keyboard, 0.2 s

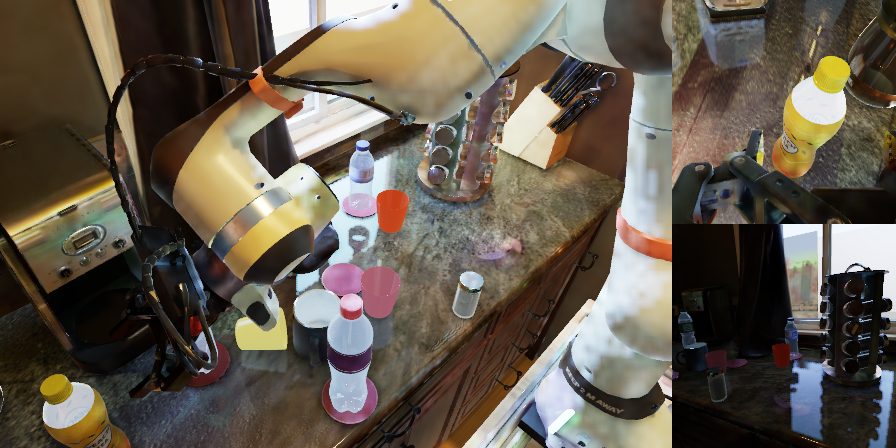R -271 528 323, -74 57 -37, -53 -15 83, 88. Camera 749, 0 66 75, 100 0 0

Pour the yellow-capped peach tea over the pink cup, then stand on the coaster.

> a5 f26 s3 k4 e6 l2 x1
